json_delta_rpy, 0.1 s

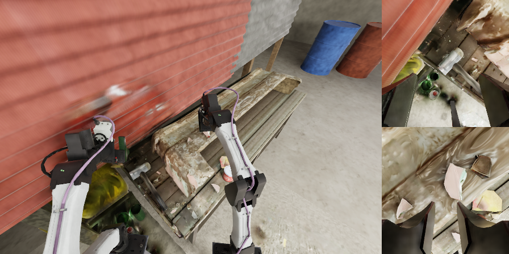R 473 -83 298, 69 15 -71, 20 -98 0, 31. L 278 291 323, 85 -1 -53, -2 -100 0, 87. Camera -86 -47 869, 70 5 -71, 8 -100 1

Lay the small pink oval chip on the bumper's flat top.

{"right": {"position": {"x": -12.2, "y": 5.5, "z": -0.1}, "rotation": {"roll": -0.1, "pitch": 0.8, "yaw": 2.9}, "grip": 0.35}}
